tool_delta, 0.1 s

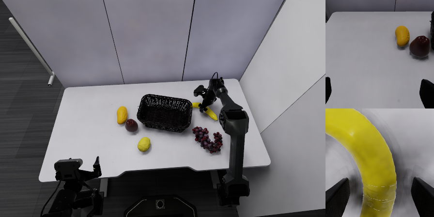R 260 899 597, -6 100 3, 67 2 74, 70. L -310 698 208, -10 51 86, 100 5 8, 100. Camera 925, 0 84 55, 100 0 0

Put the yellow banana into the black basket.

R499498509499499499499
